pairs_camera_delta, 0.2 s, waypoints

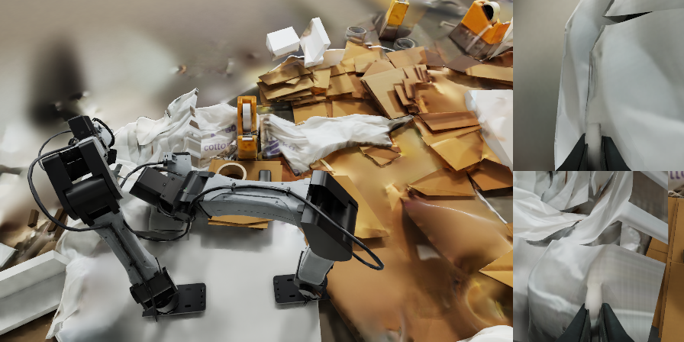R -200 48 765, -29 -11 95, 95 -8 29, 9. L -517 -31 985, -42 12 90, 91 14 40, 9. Camera 838, -1 -57 -82

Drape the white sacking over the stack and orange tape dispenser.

R: position x=+1 y=+1 z=+2 grip=-9 | L: position x=-5 y=-10 z=-10 rotation rx=+0.6 ry=+0.2 rz=+1.7 grip=-9
